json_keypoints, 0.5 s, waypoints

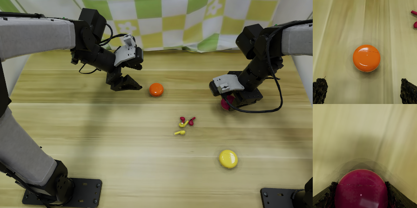R 282 -156 22, -13 26 -96, 95 30 -5, 49. L 329 133 80, 5 -72 -69, -100 -8 1, 78. Camera -32 43 560, 49 5 -87, 5 -100 -3
{"right": {"points": [298.1, -187.4, 136.5, 249.2, -166.4, 23.6, 314.6, -146.1, 19.8]}, "left": {"points": [323.1, 220.0, 163.0, 280.3, 129.3, 81.0, 377.7, 137.0, 79.8]}}

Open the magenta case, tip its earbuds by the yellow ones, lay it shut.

{"right": {"points": [315.4, -237.4, 106.2, 241.0, -177.5, 17.9, 335.8, -145.0, 17.0]}, "left": {"points": [323.0, 216.3, 144.5, 277.6, 129.2, 59.9, 375.7, 135.2, 58.1]}}
